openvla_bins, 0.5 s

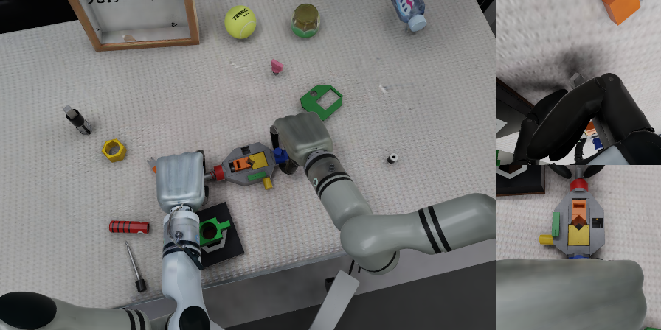R 62 -17 805, -48 42 77, -29 -91 31, 27, tips -16 96 110, -32 121 134, -29 87 77, -41 86 60, -60 81 54. L -84 28 792, 46 5 89, -9 -99 10, 23, tips 16 95 110, 41 114 137, 36 84 80, 49 85 63, 64 81 53. Camera 770, 0 -32 -95

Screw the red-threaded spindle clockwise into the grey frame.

128 128 128 128 128 128 0 128 128 128 128 128 128 128 128 128 128 128 128 128 128 128 131 126 128 72 145 139 78 128 128 128 128 128 128 128 128 128 128 128 128 128 128 128
